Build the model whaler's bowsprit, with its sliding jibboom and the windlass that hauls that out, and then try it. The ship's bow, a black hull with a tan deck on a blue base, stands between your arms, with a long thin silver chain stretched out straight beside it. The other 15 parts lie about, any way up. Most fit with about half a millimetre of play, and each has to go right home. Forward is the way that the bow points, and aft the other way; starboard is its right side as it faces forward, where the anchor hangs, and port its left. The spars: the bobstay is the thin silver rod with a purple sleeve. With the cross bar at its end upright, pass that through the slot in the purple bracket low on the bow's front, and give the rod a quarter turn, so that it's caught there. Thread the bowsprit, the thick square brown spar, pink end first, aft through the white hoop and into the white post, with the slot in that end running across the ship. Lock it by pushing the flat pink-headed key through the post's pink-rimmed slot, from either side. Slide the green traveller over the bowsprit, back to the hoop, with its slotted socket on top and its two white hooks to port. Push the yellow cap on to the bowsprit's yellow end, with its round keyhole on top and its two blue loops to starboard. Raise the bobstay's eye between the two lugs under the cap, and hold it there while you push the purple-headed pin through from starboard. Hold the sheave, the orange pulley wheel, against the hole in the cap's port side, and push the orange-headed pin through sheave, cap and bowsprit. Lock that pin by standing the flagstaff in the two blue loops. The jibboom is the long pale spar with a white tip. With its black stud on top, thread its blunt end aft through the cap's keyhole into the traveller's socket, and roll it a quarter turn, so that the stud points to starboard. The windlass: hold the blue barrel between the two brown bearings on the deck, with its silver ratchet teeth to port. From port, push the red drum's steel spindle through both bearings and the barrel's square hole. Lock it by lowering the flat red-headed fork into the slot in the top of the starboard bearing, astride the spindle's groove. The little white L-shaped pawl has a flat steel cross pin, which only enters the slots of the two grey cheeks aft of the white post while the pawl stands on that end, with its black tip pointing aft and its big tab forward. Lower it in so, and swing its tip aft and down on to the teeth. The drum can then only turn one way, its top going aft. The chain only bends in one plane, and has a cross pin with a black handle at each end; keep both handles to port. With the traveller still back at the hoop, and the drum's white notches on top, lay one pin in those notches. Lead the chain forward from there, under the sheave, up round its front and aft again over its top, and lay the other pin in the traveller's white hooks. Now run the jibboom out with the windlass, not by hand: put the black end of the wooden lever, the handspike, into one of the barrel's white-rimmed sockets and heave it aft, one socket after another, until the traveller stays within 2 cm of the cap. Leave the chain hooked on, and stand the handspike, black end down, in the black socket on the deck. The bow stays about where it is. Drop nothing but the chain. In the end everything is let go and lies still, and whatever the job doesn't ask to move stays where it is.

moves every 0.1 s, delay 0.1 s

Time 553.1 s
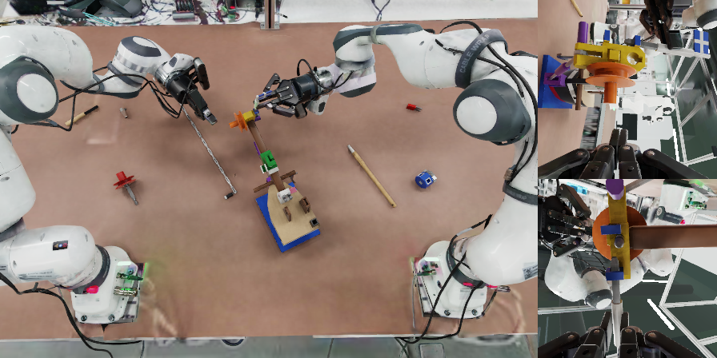C570 R491688369416478451543526414010e611627335 L459706366569501428504400502001e372630334

R496522506
R495522506
R496520505
R496518504
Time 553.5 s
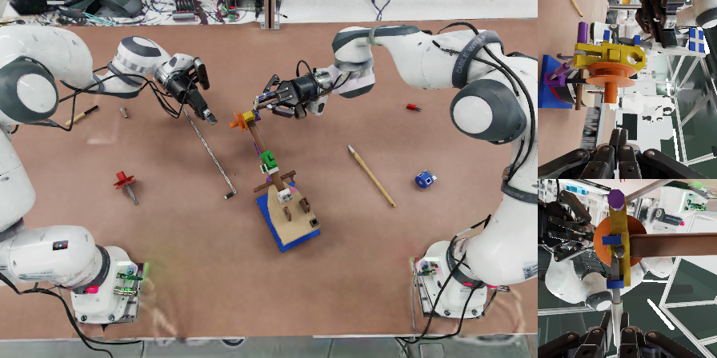C570 R491690370416478451543525414010e611628336 L459706366569501428504400502001e372630334

R496516503
R496515503
R496514503
R496513503
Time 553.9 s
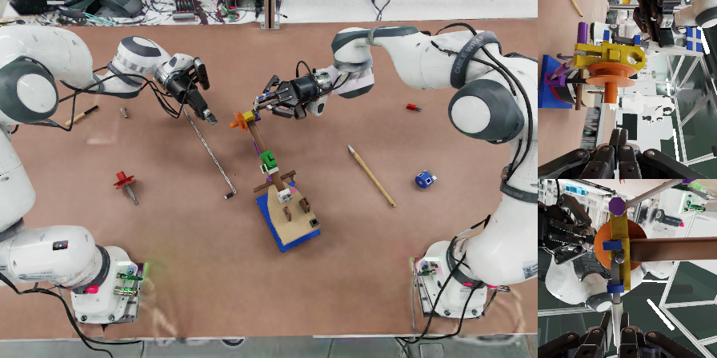C570 R490691370416478451544525414010e611629337 L459706366569501428504400502001e372630334

R497511502
R498506501
R498502500
hold
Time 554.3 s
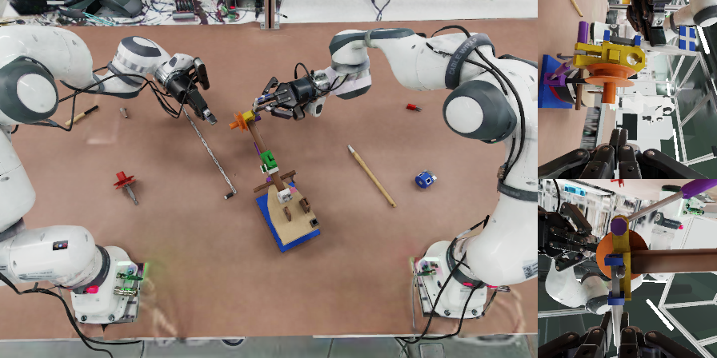C570 R490694371416478450544525414010e610632338 L459705366569501428504400502001e372630334

hold
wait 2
R499501499501501499514
R500501500500501499514
R500501500500501499514
